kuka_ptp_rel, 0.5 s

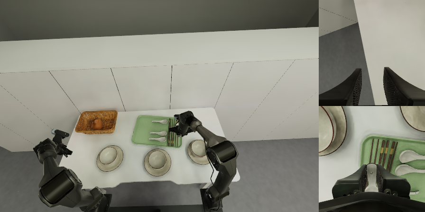R joints 22 102 -76 0 63 22, 336 -173 153, 6 5 -100, 3 100 5, 15. L joints 46 80 -56 -2 40 62, 257 548 209, 37 34 -87, -22 -88 -43, 26. Camera -115 -40 987, 65 0 -76, -4 -100 -3

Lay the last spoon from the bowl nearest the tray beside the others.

R: PTP_REL {A1 0.67, A2 8.52, A3 -7.70, A4 0.67, A5 -3.40, A6 -19.47}
R: GRIP(0.0)
L: GRIP(25.9)
